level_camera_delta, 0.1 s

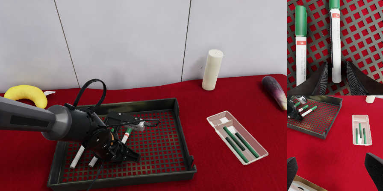R 250 321 147, -44 64 63, 86 9 50, 100. L -93 553 339, 10 95 30, 94 1 -35, 27. Camera 570, -2 69 73, 100 3 0

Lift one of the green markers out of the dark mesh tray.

R500500500 L500506500500500500499
